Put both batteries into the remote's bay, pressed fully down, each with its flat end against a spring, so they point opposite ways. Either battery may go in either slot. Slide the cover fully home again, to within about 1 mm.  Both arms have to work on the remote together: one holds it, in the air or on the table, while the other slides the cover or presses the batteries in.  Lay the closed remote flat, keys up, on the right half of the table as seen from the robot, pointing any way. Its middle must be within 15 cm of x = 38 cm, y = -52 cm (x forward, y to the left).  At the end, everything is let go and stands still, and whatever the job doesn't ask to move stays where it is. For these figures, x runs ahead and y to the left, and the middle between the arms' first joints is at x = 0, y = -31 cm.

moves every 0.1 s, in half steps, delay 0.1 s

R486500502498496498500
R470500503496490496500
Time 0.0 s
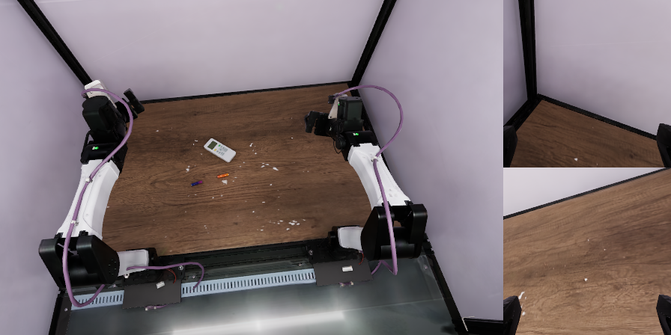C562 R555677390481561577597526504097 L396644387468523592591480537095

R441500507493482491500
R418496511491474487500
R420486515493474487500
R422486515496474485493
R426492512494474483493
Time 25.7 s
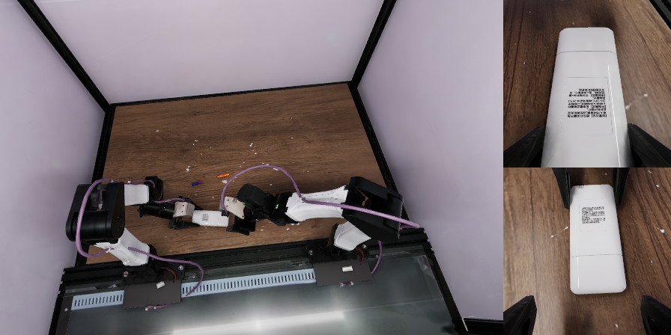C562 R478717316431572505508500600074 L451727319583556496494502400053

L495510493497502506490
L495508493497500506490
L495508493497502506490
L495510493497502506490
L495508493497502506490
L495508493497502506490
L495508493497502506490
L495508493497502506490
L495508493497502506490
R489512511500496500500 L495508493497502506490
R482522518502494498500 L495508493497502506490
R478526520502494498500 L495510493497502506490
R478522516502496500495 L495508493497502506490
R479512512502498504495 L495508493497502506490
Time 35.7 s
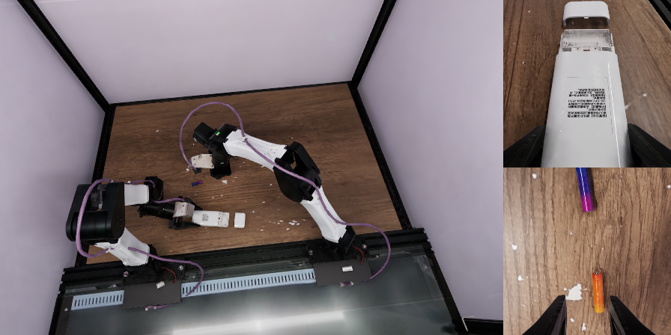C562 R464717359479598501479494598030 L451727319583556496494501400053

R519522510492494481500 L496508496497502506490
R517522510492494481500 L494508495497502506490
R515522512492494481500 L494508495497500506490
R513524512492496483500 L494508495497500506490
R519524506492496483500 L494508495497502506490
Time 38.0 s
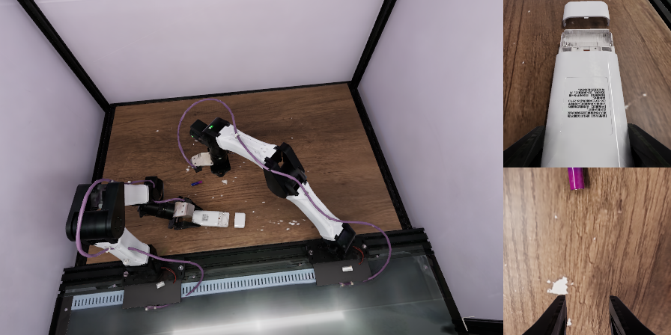C562 R466721362491600496474502597030 L451727319583556496494501400053

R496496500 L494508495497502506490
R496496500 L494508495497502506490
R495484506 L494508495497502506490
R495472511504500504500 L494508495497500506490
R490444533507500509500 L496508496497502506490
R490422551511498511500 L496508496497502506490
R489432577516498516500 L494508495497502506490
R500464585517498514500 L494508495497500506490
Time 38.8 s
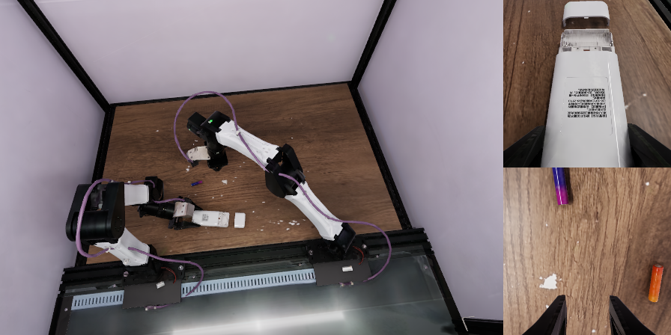C562 R462712367484599501474494596030 L451727319583556496494501400053

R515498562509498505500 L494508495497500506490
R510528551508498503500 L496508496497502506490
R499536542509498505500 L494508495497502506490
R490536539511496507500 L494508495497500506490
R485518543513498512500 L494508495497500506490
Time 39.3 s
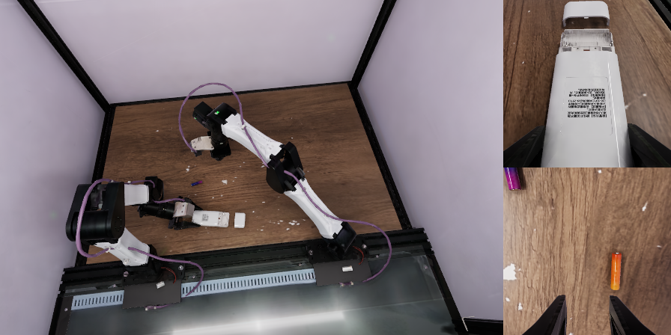C562 R465715376483598504473491596030 L451727319583556496494501400053

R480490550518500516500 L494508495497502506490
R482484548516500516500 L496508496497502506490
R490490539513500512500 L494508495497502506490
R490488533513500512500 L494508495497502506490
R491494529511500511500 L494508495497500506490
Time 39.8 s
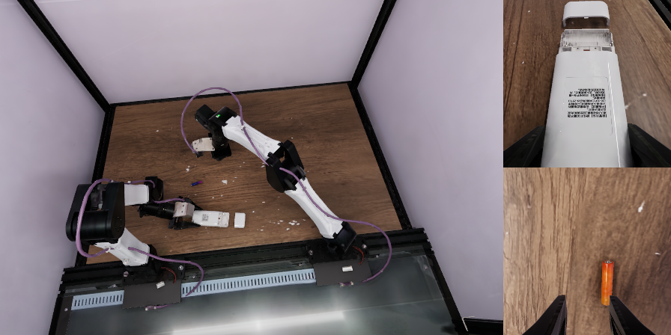C562 R463720380480598508472487595030 L451727319583556496494501400053

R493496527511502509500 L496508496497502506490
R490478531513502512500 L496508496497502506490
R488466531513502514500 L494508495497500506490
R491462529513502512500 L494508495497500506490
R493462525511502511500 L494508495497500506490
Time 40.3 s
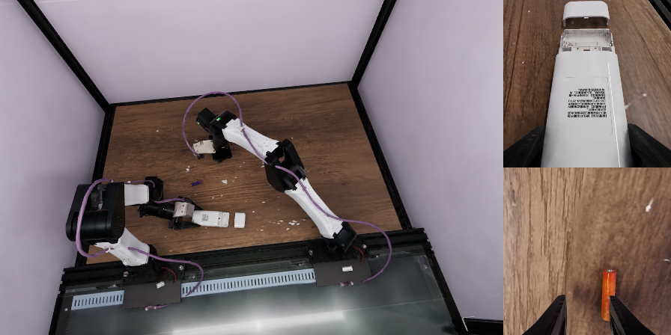C562 R463725381480598508472486595030 L451727319583556496494501400053

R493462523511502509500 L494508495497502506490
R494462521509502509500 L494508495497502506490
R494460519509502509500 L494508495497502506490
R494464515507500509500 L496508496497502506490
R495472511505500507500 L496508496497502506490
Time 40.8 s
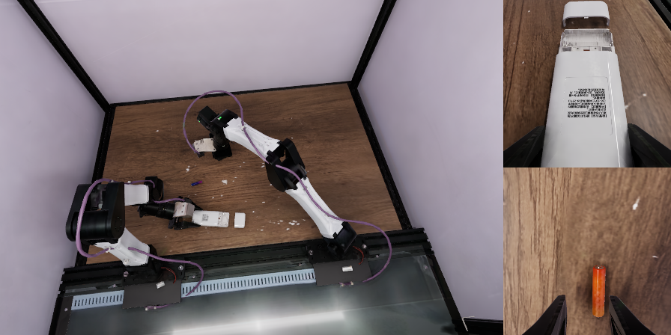C562 R463723383478597511473483595030 L451727319583556496494501400053

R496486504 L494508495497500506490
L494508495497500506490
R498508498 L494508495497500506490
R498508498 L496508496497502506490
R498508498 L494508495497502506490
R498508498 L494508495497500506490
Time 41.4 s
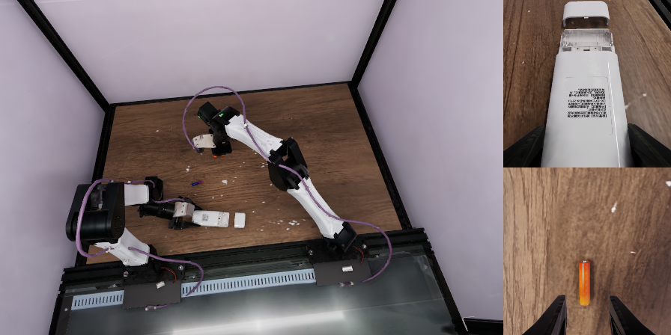C562 R462719384475596513474480594030 L451727319583556496494501400053

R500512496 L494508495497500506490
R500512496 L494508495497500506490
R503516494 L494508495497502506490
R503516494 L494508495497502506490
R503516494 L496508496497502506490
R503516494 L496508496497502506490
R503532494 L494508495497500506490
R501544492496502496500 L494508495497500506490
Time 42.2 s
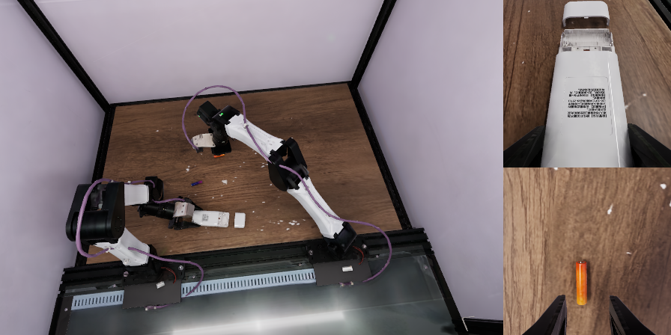C562 R462718385474596514474479594030 L451727319583556496494501400053

R499550492 L494508495497500506490
R496546496 L496508496497502506490
R494540501500502500494 L494508495497502506490
R492536503502502500494 L494508495497502506490
R490534503502502500495 L494508495497500506490
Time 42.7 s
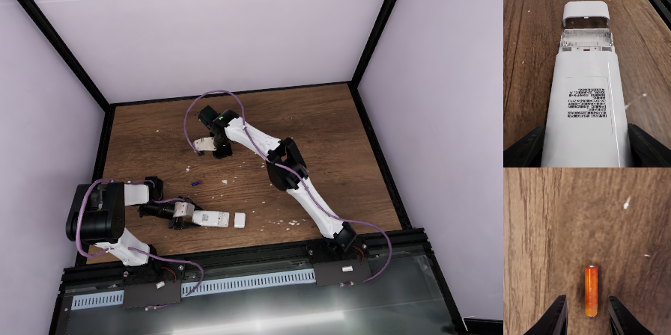C562 R463724384476596512473482595027 L451727319583556496494501400053

R492534503 L494508495497500506490
R492534501 L494508495497500506490
R490534501 L494508495497502506490
R490530501 L496508496497502506490
R492524499 L496508496497502506490
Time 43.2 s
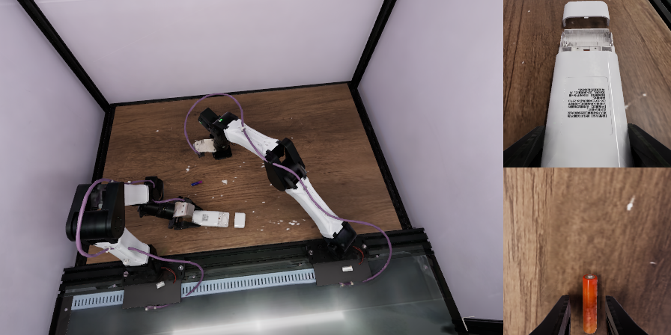C562 R462728385476596512473482595024 L451727319583556496494501400053

R492518499 L494508495497500506490
R494514497 L494508495497500506490
R492514497 L494508495497500506490
R492514497 L496508496497502506490
R494514497 L494508495497502506490
R496514496 L494508495499502506490
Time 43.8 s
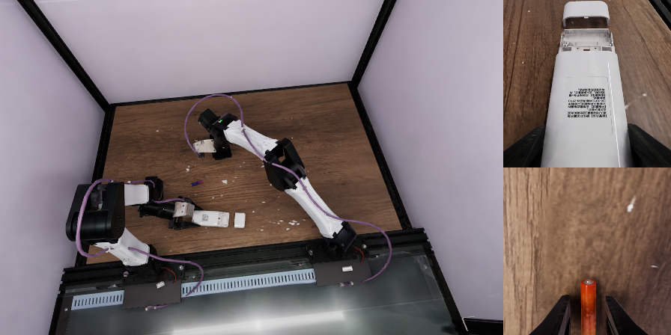C562 R462728385476596513474481595024 L451727319583556496494501400053

R499514494 L494508495497500506490
R501514494 L494508495497500506490
R503514492 L494508495497500506490
R503514492 L494508495497502506490
R503514492 L496508496497502506490
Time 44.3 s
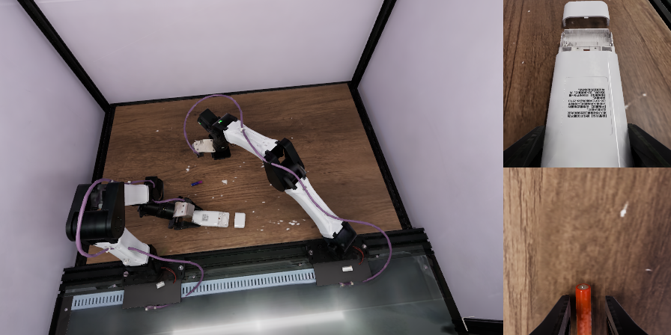C562 R461728386475596514475479595024 L451727319583556496494501400053

R505514493 L496508496497502506490
R505514493496500498482 L494508495497500506490
R505514493496500498482 L494508495497500506490
R505512493496500498490 L494508495497500506490
R507510495 L496508496497502506490
R507510495 L494508495497502506490
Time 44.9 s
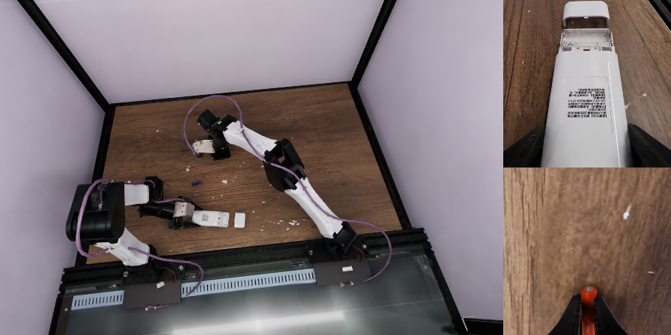C562 R460729385475596514475479594009 L451727319583556495494501400053

R507510495 L494508495499502506490
R509494493 L494508495497500506490
R513476489 L494508495497500506490
R520440480496498496500 L494508495497500506490
R527402471494494495500 L494508495497502506490
R530390447493482495500 L496508496497502506490
R526380431492468497500 L496508496497502506490
R515378419494454503500 L494508495497500506490
R506386410491446507500 L494508495497500506490
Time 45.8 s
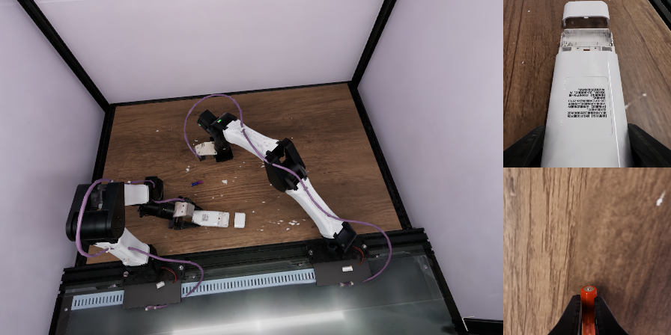C562 R465725379481598508468486594009 L451727319583556495494501400053

R505406402489440507500 L494508495497500506490
R507422400487440507500 L496508496497502506490
R510430396485438508500 L494508495497502506490
R510428398485438510500 L494508495499502506490
R508424398486438515500 L494508495497500506490
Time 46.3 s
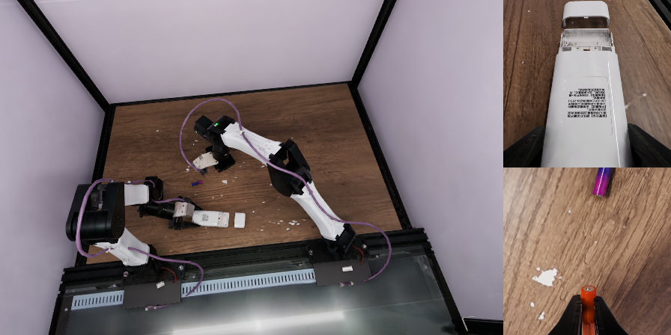C562 R466719363482598494440494580009 L451727319583556495494501400053

R506426398486438517500 L494508495497500506490
R506430396484438516500 L494508495497500506490
R504434396484438518500 L494508495497502506490
R506442394482440518500 L496508496497502506490
R510446392480440518500 L496508496497502506490
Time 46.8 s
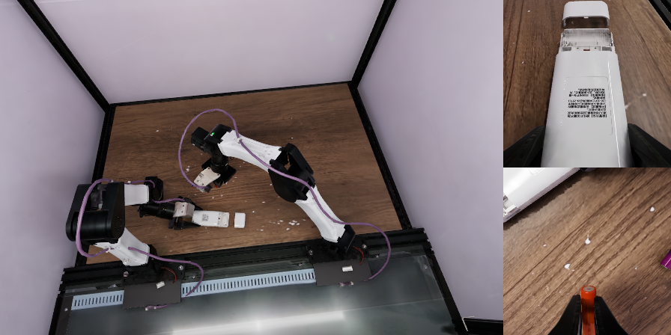C562 R466718345484597479417498555009 L451727319583556495494501400053

R508446392480442520500 L494508495497500506490
R508448392477442522500 L494508495497500506490
R508450394477444524500 L494508495497500506490
R507452402477448524500 L496508496497502506490
R505450422481458522500 L494508495497502506490
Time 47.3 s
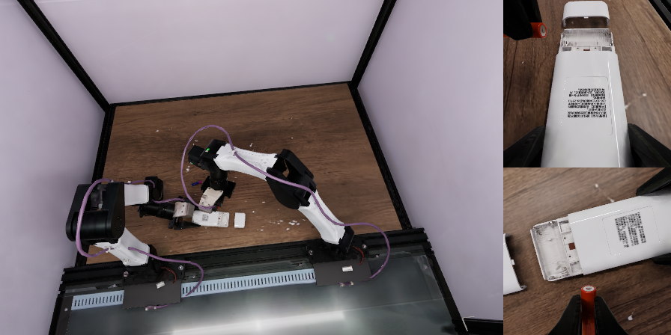C562 R468720327490593464403500526009 L451727319583556495494501400053

R503454438484466520500 L494508495499502506490
R502456450484474518500 L494508495497500506490
R501458458486478517500 L494508495497500506490
R497462470488486513500 L494508495497500506490
R497466477489490511500 L494508495497502506490
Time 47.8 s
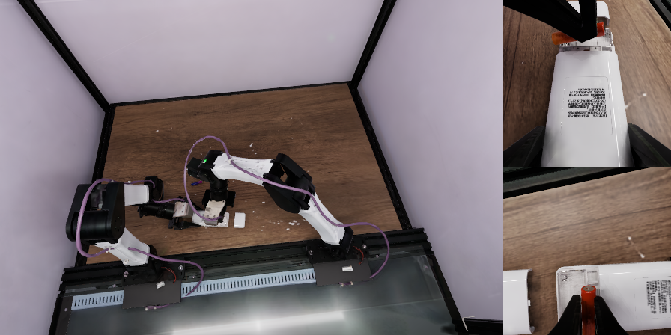C562 R470722317495590456400498508009 L451727319583556495494501400053

R498472484489494509500 L496508496497502506490
R499476488489496507500 L496508496497502506490
R501480488489498505500 L494508495497500506490
R501484488490498503500 L494508495497500506490
R501488488488498501500 L494508495497500506490
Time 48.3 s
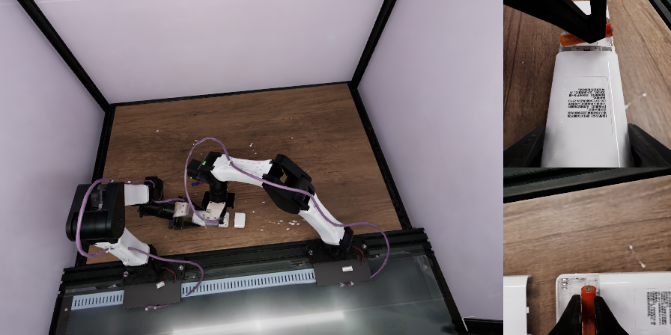C562 R470722316495589455400497506009 L451727319583556495494501400053

R501488490488498501500 L496508496497502506490
R501486490490498501500 L494508495499502506490
R499482490490498503500 L494508495
R499482490490498503500 L494508495497500506490
R499482490490498503500 L494508495497500506490
R499482490490498503500 L494508495497500506490
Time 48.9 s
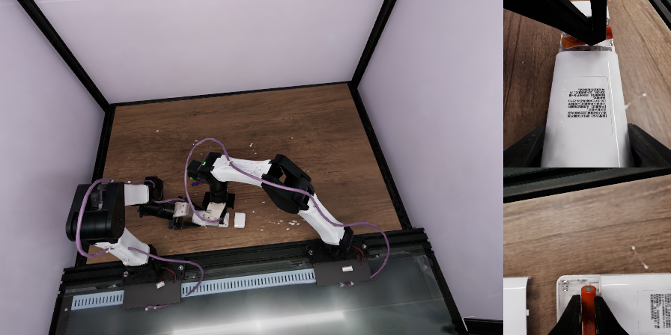C562 R470723316495589454400498506009 L451727319583556495494501400053

R501482492492498501500 L494508495497502506490
R501484494494500501500 L496508496497502506490
R500484498 L496508496497502506490
R500486500 L496508496497500506490
R500488502 L494508495497500506490
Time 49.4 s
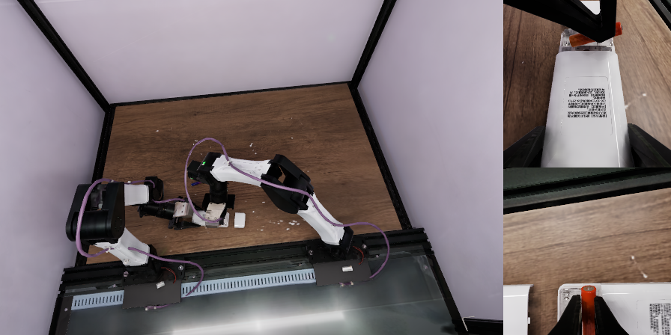C562 R470722314496587450400498505009 L451727319583556495494501400053

R498492502 L494508497
R500494502 L494508495
R500496502 L494508495499502506490
R500496502 L494508495
R500496502 L494508495
R500496502 L494508495497500506490
R500496502 L496508496497500506490
R500496502 L496508496497502506490
R500496502 L496508496497502506490
R500496502 L494508495
R500496502 L494508497
R504496502498500500500 L494508495497500506490
R508498503492500499500 L494508495497500506490
R508502501492500499500 L494508495497500506490
R508506501492500497500 L494508495497500506490
R506510503492500497500 L496508496499502506490
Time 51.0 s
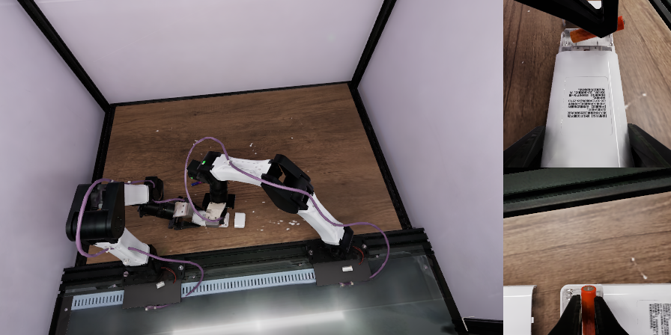C562 R470721314496586449400498504009 L451727319583556495494501400053

R508514503492500497500 L496508496499502506490
R508520503493502495500 L494508495499502506490
R506524505493502495500 L494508495
R506524503493502495500 L494508495497500506490
R506524503493502495500 L494508495497500506490
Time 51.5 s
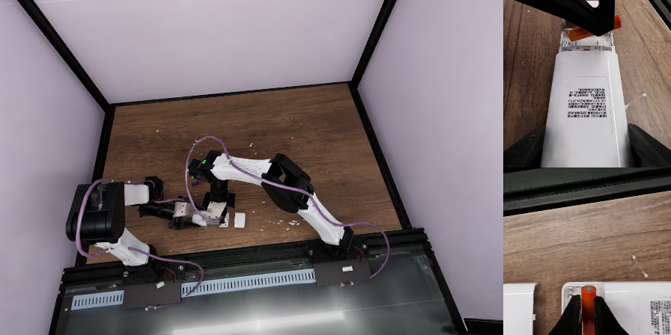C562 R471721314496586449400498504009 L451727319583556495494501400053

R506524503493502495500 L494508495497500506490
R506524501493500495500 L494508495497502506490
R506524501493500495500 L496508496499502506490
R506524501493500495500 L496508496497502506490
R506522501494502495500 L494508495497500506490
R504516500496502496500 L494508495497500506490
R502506498 L494508495497500506490
L496508496497502506490
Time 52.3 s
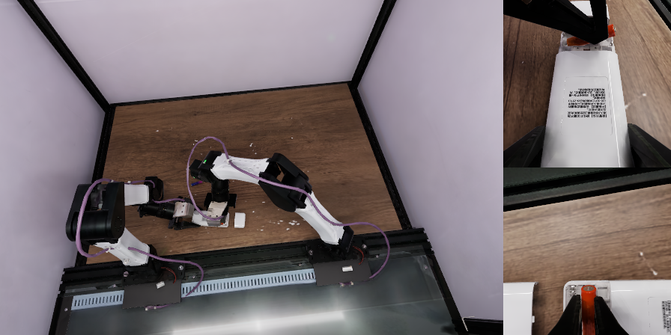C562 R471724315497585447400499505009 L451727319583556495494501400053

L494508495
L494508495
L494508495
R500502498500500498504 L494508495497500506490
L494508495497500506490
L494508495497500506490
L496508496497502506490
L496508496497502506490
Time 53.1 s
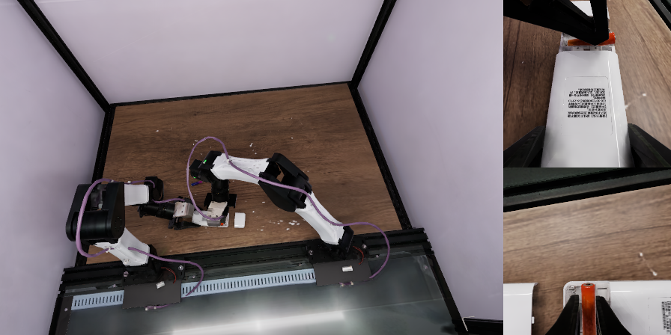C562 R471724315497585447400499505011 L451727319583556495494501400053

L496508496
R500500500500500500508 L494508495
R500498500500500500508 L494508495
R500498500500500500505 L494508497
L494508495497500506490
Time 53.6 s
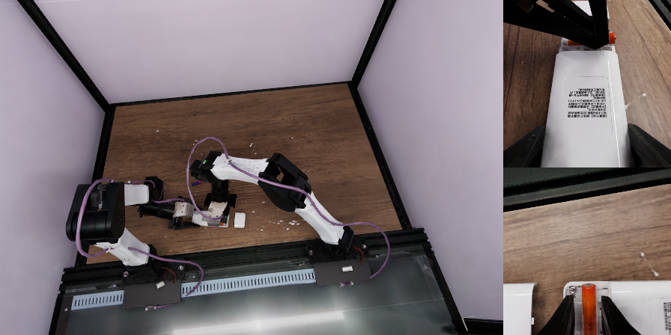C562 R471724315497585447400500505019 L451727319583556495494501400053

L494508495497500506490
L494508495497500506490
R496482502502500504500 L496508496497502506490
R494464503505500511500 L496508496
R490452503509500513500 L494508495
R488440501512500517500 L494508495
R487442488521500514506 L494508497
R489452475527500511506 L494508495497500506490
R490476463534500506512 L494508495497500506490
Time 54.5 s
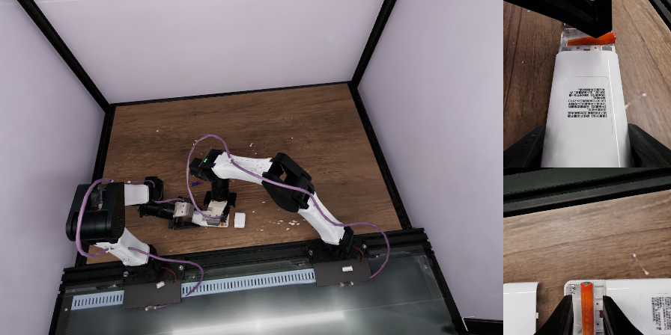C562 R471720314495586449400497506022 L451727319583556495494501400053

R490496461534502502508 L494508495497500506490
R490502479530504501505 L496508496499502506490
R488506499524506503500 L496508496
R488506513520506504500 L496508496
R492508515516504504500 L494508495
